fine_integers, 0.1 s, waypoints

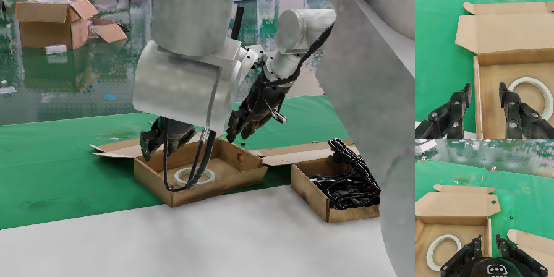R 593 -67 84, 59 14 -79, 23 -97 0, 35. L 537 146 89, 66 11 -74, 16 -99 0, 41. Camera -631 437 596, 88 -31 -37, -33 -94 0
59313,-6667,8399,-28826,-3350,-9822,3519,53730,14607,8851,-28674,-2351,-11098,4086

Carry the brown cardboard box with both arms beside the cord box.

59356,-6657,8343,-28914,-3451,-9666,3386,53549,15181,8855,-28641,-2393,-11103,4214
